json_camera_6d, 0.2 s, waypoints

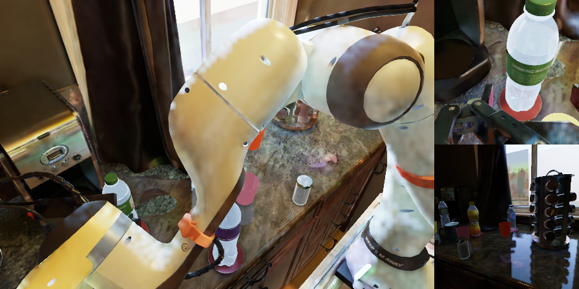R -241 170 683, -8 -11 99, 100 -7 7, 88. Camera 749, 0 -75 -66
{"arm": {"position": [-0.241, 0.170, 0.683], "rotation": [-0.057, -0.992, -0.115, 0.995, -0.066, 0.074], "gripper": 0.088}}

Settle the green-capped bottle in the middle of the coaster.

{"arm": {"position": [-0.235, 0.168, 0.683], "rotation": [-0.071, -0.991, -0.114, 0.994, -0.080, 0.076], "gripper": 0.088}}
